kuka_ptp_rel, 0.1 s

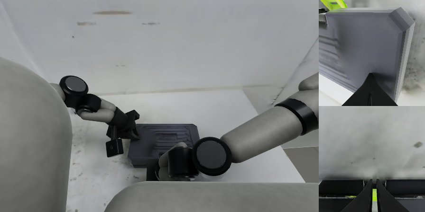R joints -68 27 -108 -133 -56 22 -74, 242 46 55, 22 0 -98, -1 100 0, 5. L joints -49 73 -65 -115 -56 -47 -20, 365 140 86, 1 -50 -86, 1 86 -50, 0. Torso joints 560. Base. Camera 62 60 543, 70 1 -71, 1 -100 -1

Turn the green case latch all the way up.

R: PTP_REL {A1 0.00, A2 0.11, A3 0.16, A4 -0.14, A5 0.00, A6 -0.24, A7 0.00}
R: GRIP(6.0)
